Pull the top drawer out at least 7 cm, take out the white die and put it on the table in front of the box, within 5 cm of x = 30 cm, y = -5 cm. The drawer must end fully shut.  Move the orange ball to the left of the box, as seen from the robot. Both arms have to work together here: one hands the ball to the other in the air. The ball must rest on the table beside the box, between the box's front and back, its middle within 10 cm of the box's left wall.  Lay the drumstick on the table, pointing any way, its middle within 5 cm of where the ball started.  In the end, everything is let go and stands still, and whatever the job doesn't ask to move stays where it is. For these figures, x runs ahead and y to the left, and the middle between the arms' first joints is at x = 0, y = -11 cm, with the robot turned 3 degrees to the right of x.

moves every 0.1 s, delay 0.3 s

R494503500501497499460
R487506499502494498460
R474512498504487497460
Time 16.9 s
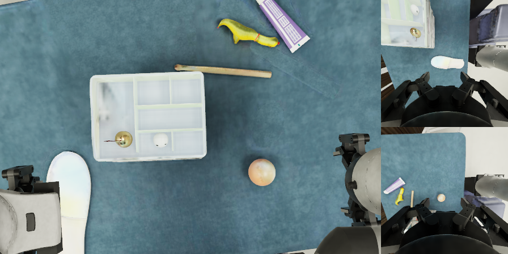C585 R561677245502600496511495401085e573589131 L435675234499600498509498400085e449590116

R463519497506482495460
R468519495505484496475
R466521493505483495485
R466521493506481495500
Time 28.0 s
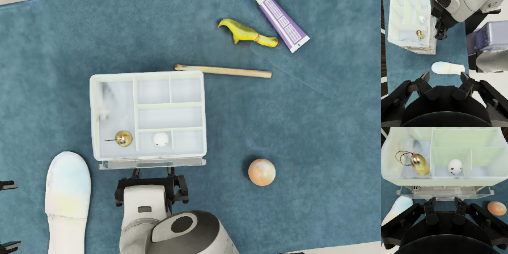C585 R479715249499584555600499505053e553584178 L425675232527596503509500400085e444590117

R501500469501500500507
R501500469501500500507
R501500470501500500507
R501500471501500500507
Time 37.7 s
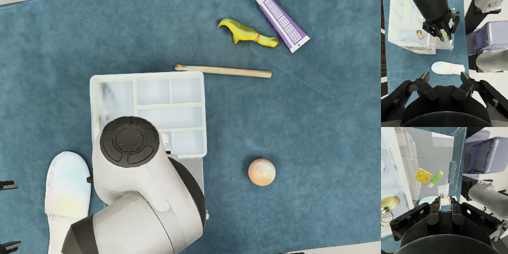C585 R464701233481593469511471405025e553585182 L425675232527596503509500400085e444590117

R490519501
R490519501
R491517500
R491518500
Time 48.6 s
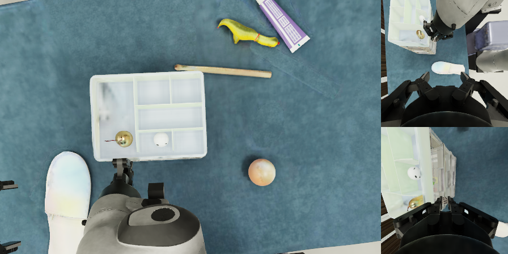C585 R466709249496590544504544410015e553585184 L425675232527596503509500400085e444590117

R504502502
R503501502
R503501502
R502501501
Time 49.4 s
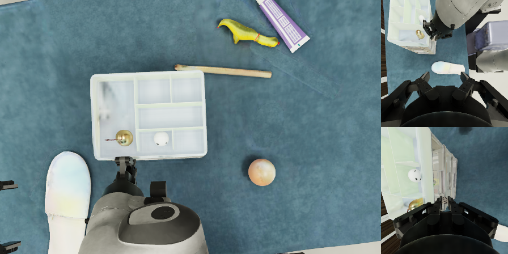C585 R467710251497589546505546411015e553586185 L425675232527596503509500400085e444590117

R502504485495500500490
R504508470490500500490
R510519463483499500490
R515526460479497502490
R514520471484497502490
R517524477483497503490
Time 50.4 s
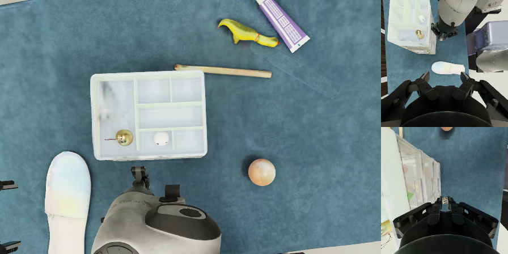C585 R474720240498597523504523403015e554586186 L425675232527596503509500400085e444590117

R507524480483498506490
R505526481483498506490
R502525483485498506490
R500520485488499505490e506512527
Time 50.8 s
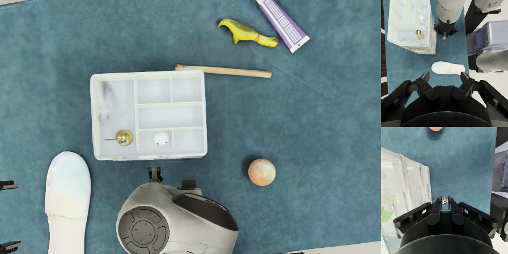C585 R481728236497600505505505400015e557588193 L425675232527596503509500400085e444590117

R498520488491499505490e501512523
R496518492494499504490
R494517494496499504490
R492514494498498503490
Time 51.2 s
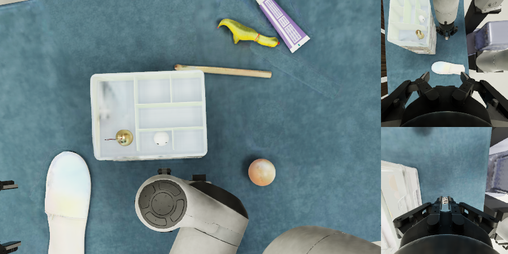C585 R484735233495600493505493400015e560591202 L425675232527596503509500400085e444590117

R490510496499498503490
R490507499500498503490
R490506501501498503490
R490507502502498503490
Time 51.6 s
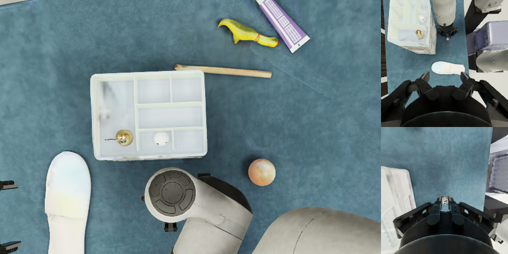C585 R485741231494599486504487401015e560595209 L425675232527596503509500400085e444590117

R490507502502499502490
R489506501
R488503501
R488500501
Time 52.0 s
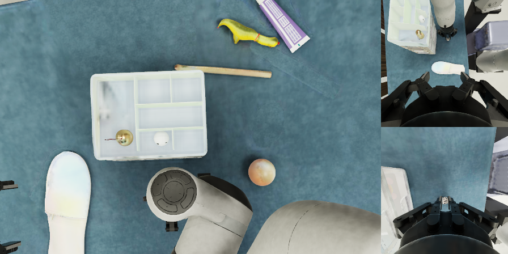C585 R486744231493599486506486401015e559596211 L425675232527596503509500400085e444590117

R488499502
R489499501
R489499501
R489499501
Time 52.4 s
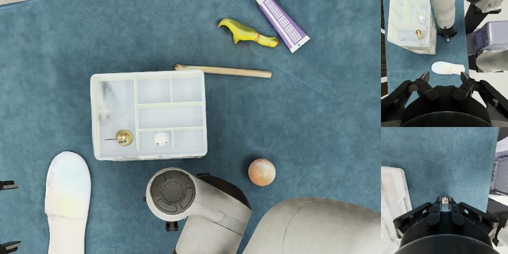C585 R486745230494599486506486401015e558597212 L425675232527596503509500400085e444590117

R491499501
R494498500
R497498501
hold
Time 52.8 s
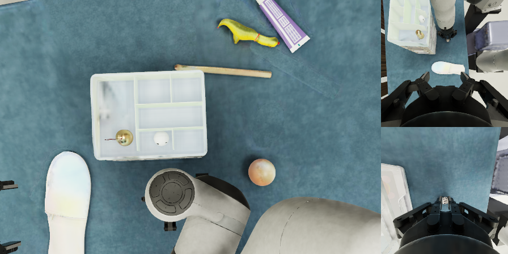C585 R484745231493599487506487401015e557597212 L425675232527596503509500400085e444590117

hold
hold
hold
hold
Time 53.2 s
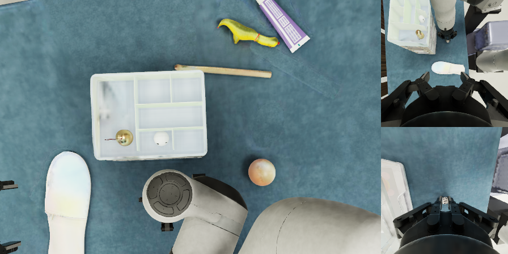C585 R483745231492599487506488401015e557597212 L425675232527596503509500400085e444590117

R501499500500500500519
R501499500500500500519
R501499500500500500519
R501499500500500500510
hold
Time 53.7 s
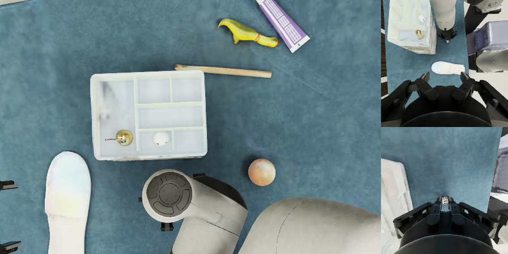C585 R483745231492599487506488401020e557597212 L425675232527596503509500400085e444590117

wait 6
R501485499
R501470499
R513462500501495502500 L507502499500500497500
R529459502504490502500 L514504499500500494500
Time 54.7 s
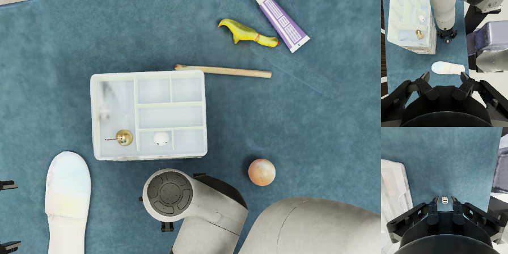C585 R483745231491599487506487401034e558597212 L425675232527596503509500400085e444590117

R539467502506489501500 L517505499500500493500
R553481501508486501500 L530509498501499487500
R560493499508484502500 L540513496502499482500
R552500498507486501500 L537513495502499483500
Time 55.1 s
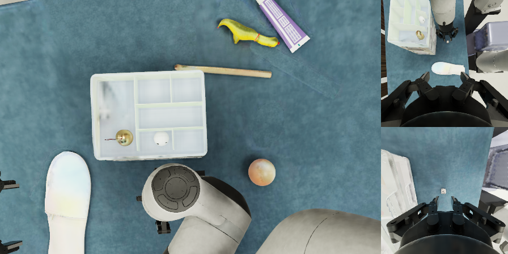C585 R481734231484598484510486402034e564593207 L426675232528596503509500400085e444590117

R551502499506485504500e530493478 L540515494503500482500
R549502499506483506500 L543515496505500480500
R540501499506485505500 L537513497506500483500
R540500499505484507540 L539514497506500482500
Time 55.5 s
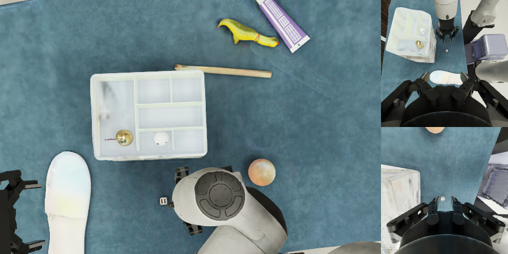C585 R494729232482598488524493403034e574588196 L436678232541591502511497401085e441590118

R538497498503482510540 L542514497507499481500
R530496497502484510540 L537512497507499483500
R530494500501483512536 L539513497507499482500
R530494502500482512524e576526492 L541513496507499481500
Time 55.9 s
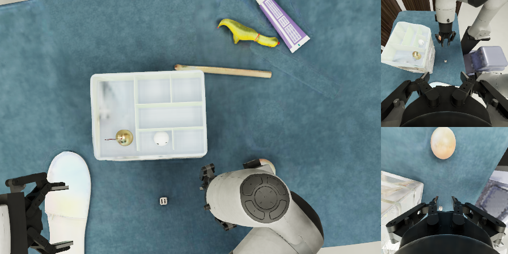C585 R509730235481598492538500408042e583587191 L447682231556582504512496401085e438590118

R527495501499483511511e569527492 L537511497507499483500
R529496505498483511500 L537513497506499483500
R530495510499482511500 L538513498506499482500e488497512
R528496512499482510500 L534513499506499484500e490495516
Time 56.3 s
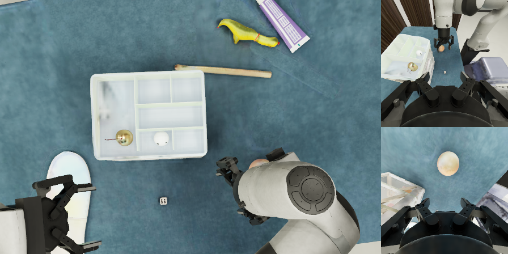C585 R519729238476597492551506414084e595589189 L457684231569573507513497401085e434590118

R529496517499483509500e557537492 L531515499505499486500
R527497517499483509500 L526515499505499488500
R524498517499485508500 L522512500505499490500
R516498512499488507500 L515510500504499492500
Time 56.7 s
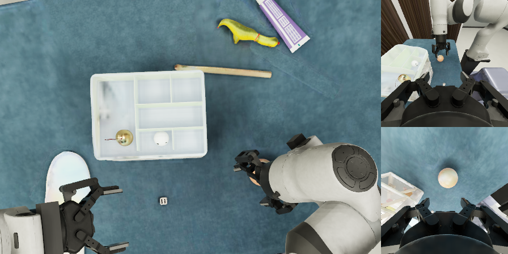C585 R529729241469594488563510423084e611596186 L468687230581559509513497401085e430590120

R513499509499490505500 L512508500504499494500
R511500506500490504500 L509506501504498495500
R511502505500491503500 L508506501505498496500
R511502505500492503500 L507506500505499496500
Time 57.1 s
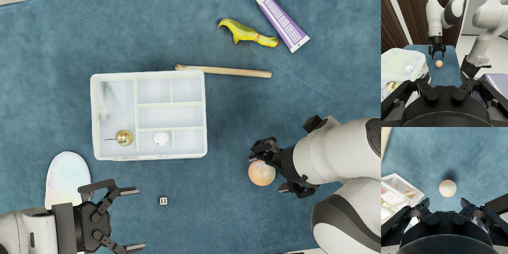C585 R538728248464592483572515432084e622604185 L476690230587549510513497401085e427588126

R510503504499493503500 L506506500505499497500e504497506
R508502502499494502500 L505505500504499498500e505497505
R507502502499494502500 L505505499504499498500
R506502502499494503500 L506505499504499498500
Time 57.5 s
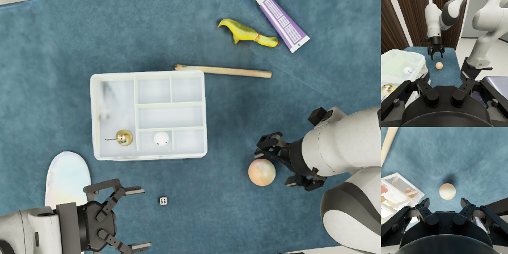C585 R541727250463591481575517436084e625606184 L478690230588546511514497401085e427587129

R507503502499494503500 L507504498504500497500
R506503501499495503500 L506504498504500498500
R503503500499496502500 L505503498503500498500
R501503498499496502500 L504503498503500499500
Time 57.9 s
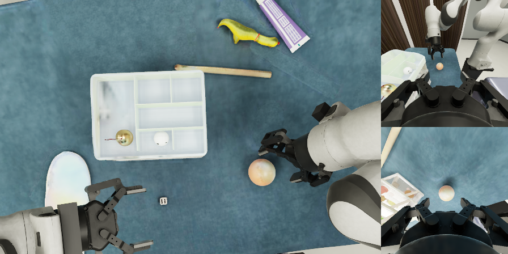C585 R543727252463590479577518439084e627608184 L479691230589544512515497401085e427587130

R500503497499497501500 L504502498504500499500
R500503497499497501500 L504501498504500499500
R500503497499497501500 L503502498503500499500
R500503498 L502502498
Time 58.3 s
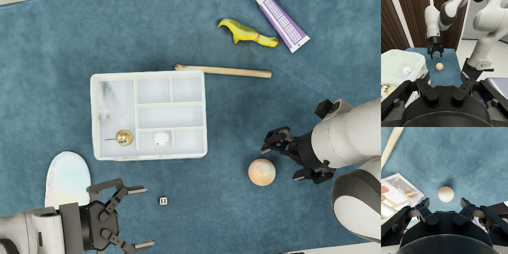C585 R545727253462590479578519440084e628609184 L479692230589543512515497401085e427587131

R499502499
R498501500
R498500501 L498500501
L498500501
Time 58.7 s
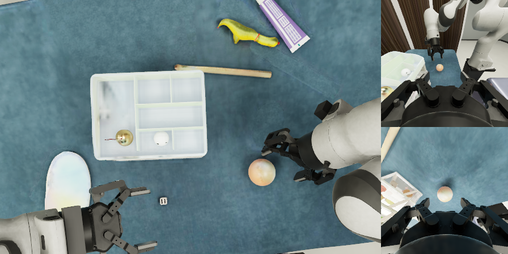C585 R545728252462590477579519442084e629610184 L480692230590542513514499401085e427587131

L498500501
L498500501
hold
hold
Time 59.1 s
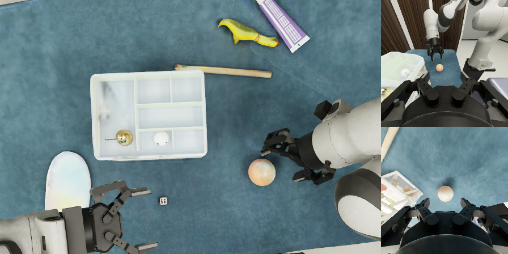C585 R545728252460589477579520442084e631613184 L481692229590542513514500401085e427586131

R502501500
R502501500
R502501500
R498511496
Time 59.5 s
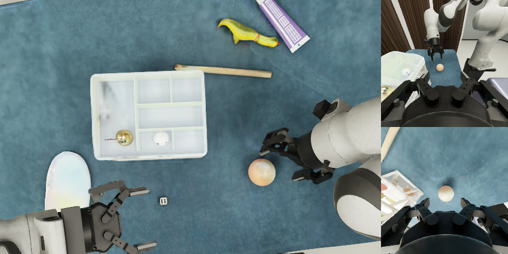C585 R544728252460589477579520443084e631613185 L480692230590542513515500401085e428586131

R493521492
R489529490
R486531490
R487526491
R489521492
R492517494502502498500
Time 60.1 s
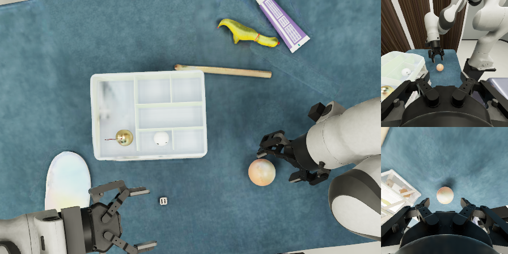C585 R544732251461589476580520443084e631614188 L480692230590542513515500401085e428586131

R494514495502502498500
R496512495502502498500
R496510495501502498500
R497509496501503498500
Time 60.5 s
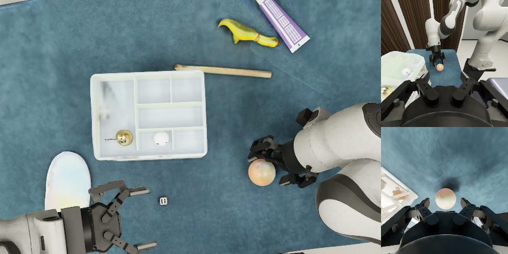C585 R539740249461589475580520444084e629616195 L480692230590542513515500401085e428586131

R497509496502503498500
R497509497502503498500
R498506497502502498500
R499503497
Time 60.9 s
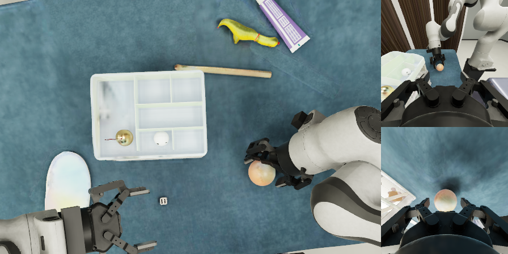C585 R538743248461589475580520444084e628617198 L480692230590542513515500401085e428586131

R500500499502502499500
R501499499502503499500
R501499499502503499500
R501500498
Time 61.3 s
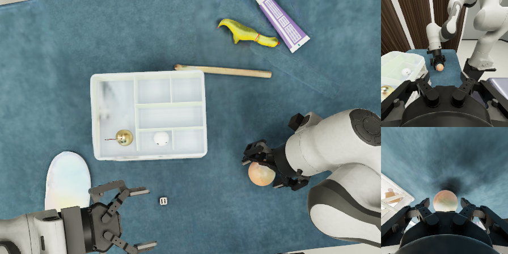C585 R537745247461589475581520444084e627617200 L480692230590542513515500401085e428586131

R502500496
R503500497
R502500498
hold
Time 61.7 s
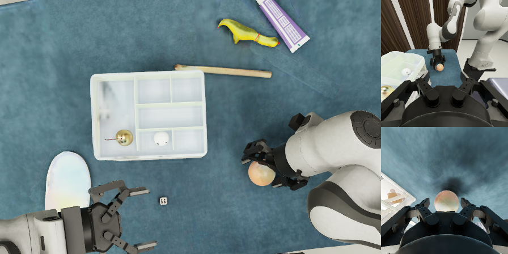C585 R537745248460589477579520443084e627617200 L480692230590542513515500401085e428586131

hold
hold
hold
hold
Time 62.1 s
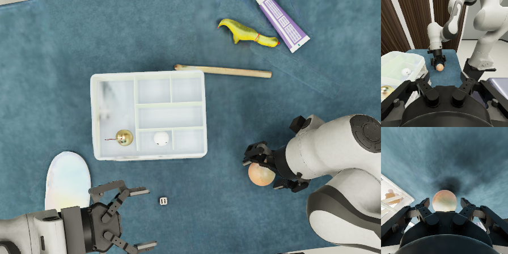C585 R538745247462590478579519442084e626615200 L480692230590542513515500401085e428586131

R499499501499500500460
R499499501499500500460
R499499501499500500460
R499499501499500501460
R500497500499500501460
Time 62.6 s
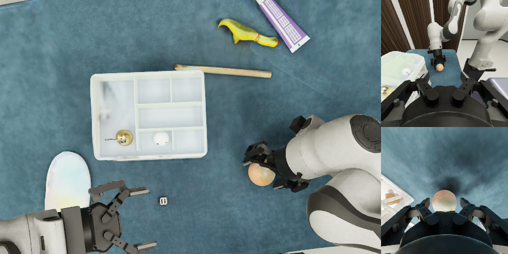C585 R538745247462590478579519442083e626615200 L480692230590542513515500401085e428586131

R501497500499500500460
R501497500499500500460
R501497500
R501497500
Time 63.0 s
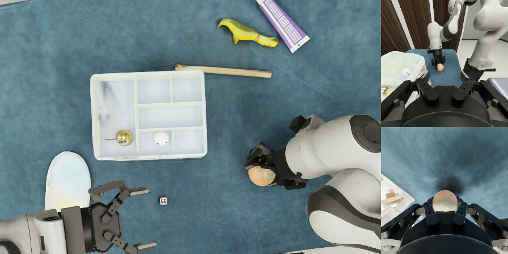C585 R537745247462590478579519442057e626615200 L480692230590542513515500401085e428586131

R501498500
R501498499
R500484499
R499469500
R489456496503497507490
R480451491508494512490
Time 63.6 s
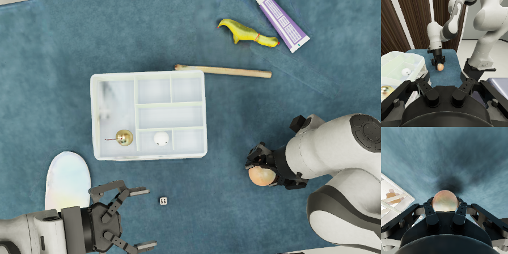C585 R538744247462590478580519443057e626614198 L480692230590542513515500401085e428586131

R471457484511491518490
R464464481512489522490
R458467482512488526490
R454466485513488528490
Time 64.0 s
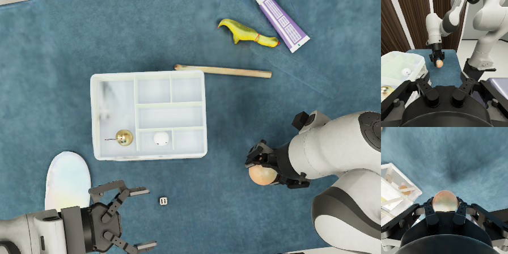C585 R536733248461590480581523446057e628612190 L480692230590542513515500401085e428586131

R452464487513488529490
R453463488514488529490
R454463489515488528490
R456463489516488528490
